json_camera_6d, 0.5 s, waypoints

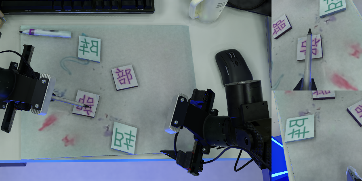R 73 83 842, -74 6 67, 27 -88 38, 89. L -179 12 843, 66 23 72, -26 96 -8, 8. Camera 874, 9 -37 -93
{"right": {"position": [0.073, 0.083, 0.842], "rotation": [-0.618, -0.466, -0.633, 0.272, -0.883, 0.383], "gripper": 0.089}, "left": {"position": [-0.179, 0.012, 0.843], "rotation": [0.707, 0.134, -0.695, -0.257, 0.963, -0.076], "gripper": 0.008}}

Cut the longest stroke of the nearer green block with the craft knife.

{"right": {"position": [0.073, 0.083, 0.842], "rotation": [-0.617, -0.466, -0.633, 0.273, -0.882, 0.384], "gripper": 0.089}, "left": {"position": [-0.147, 0.034, 0.821], "rotation": [0.760, 0.453, -0.466, -0.428, 0.888, 0.166], "gripper": 0.000}}
